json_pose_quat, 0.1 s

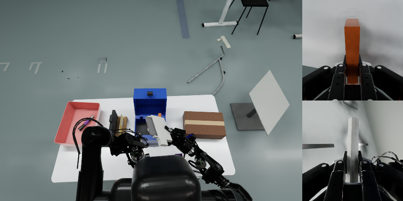R 328 -71 325, 50 73 47, -25 64 -73, 19. L 207 76 49, -18 -4 -98, 26 -96 -1, 19. Camera 32 2 1157, 49 -1 -87, -3 -100 -1
{"right": {"position": [0.328, -0.071, 0.325], "rotation": [0.856, -0.426, 0.293, -0.001], "gripper": 0.019}, "left": {"position": [0.207, 0.076, 0.049], "rotation": [0.010, 0.987, 0.132, -0.092], "gripper": 0.019}}

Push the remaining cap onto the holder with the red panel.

{"right": {"position": [0.313, -0.072, 0.314], "rotation": [0.841, -0.469, 0.270, -0.012], "gripper": 0.000}, "left": {"position": [0.213, 0.073, 0.092], "rotation": [0.048, 0.987, 0.128, -0.088], "gripper": 0.000}}
